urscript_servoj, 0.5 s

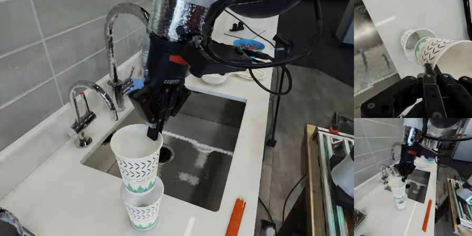R joints -23 -7 49 -135 25 140 28, 470 271 244, 9 26 -96, 33 90 27, 5. Camera 321 558 526, 28 -74 -61, -92 -39 5
servoj([-0.3947, -0.1210, 0.8533, -2.3483, 0.4350, 2.4383, 0.4914])
rq_move(240)

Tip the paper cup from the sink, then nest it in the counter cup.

servoj([-0.3850, 0.1263, 0.8610, -2.4300, 0.2277, 2.7219, 0.6001])
rq_move(255)
